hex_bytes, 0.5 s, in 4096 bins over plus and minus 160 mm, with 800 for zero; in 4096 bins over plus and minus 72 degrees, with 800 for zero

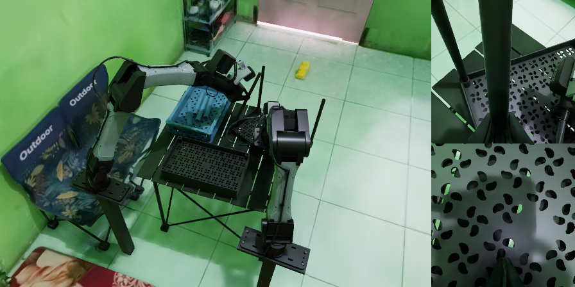R 194 1011 895, 2 86 51, 100 0 -3, 0. L 114 859 988, 72 65 25, 40 -9 -91, 11. Camera 1034, 0 75 66, 100 0 0

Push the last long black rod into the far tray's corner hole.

800800800800800800FFF7A07DE89B8037D97FBFFF
